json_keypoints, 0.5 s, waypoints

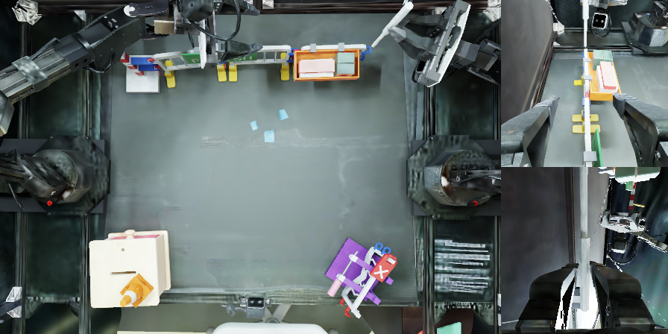R 280 -258 241, 37 93 0, -93 37 0, 11. L 283 1 219, 6 -96 -28, -100 -6 1, 56. Camera 8 -8 853, 2 3 -100, 0 -100 -3
{"right": {"points": [236.1, -369.7, 241.7, 294.4, -263.6, 241.3, 265.5, -252.3, 241.3]}, "left": {"points": [275.6, 115.8, 252.4, 244.9, -1.7, 219.6, 320.5, 3.2, 218.7]}}

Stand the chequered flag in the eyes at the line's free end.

{"right": {"points": [238.4, -368.1, 220.6, 291.2, -259.9, 219.5, 272.5, -252.6, 219.8]}, "left": {"points": [275.4, 115.8, 251.8, 244.0, -1.9, 219.7, 320.7, 2.9, 219.0]}}
